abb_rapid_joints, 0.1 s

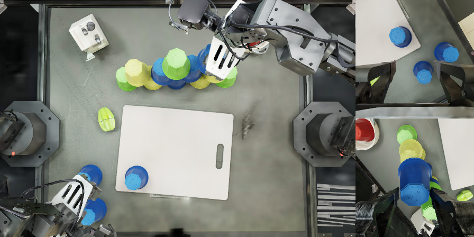R joints -25 5 -11 -2 85 1, 183 -89 259, 9 19 -98, -91 42 0, 49. L joints -33 -17 19 3 75 3, -156 198 233, -12 -23 -97, -84 55 -3, 54. Camera 2 1 850, 5 -1 -100, 0 -100 1
T_ROB_R: MoveAbsJ [-25.2,4.6,-10.9,-2.0,84.6,1.3], vmax, fine, tool0;
T_ROB_R: g_MoveTo 49.2;
T_ROB_L: MoveAbsJ [-33.3,-17.2,18.9,2.7,75.3,2.6], vmax, fine, tool0;
T_ROB_L: g_MoveTo 53.9;

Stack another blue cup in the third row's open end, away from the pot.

T_ROB_R: g_MoveTo 35.9;
T_ROB_L: MoveAbsJ [-44.4,-11.6,29.3,1.3,61.2,3.1], vmax, fine, tool0;
T_ROB_L: g_MoveTo 54.4;
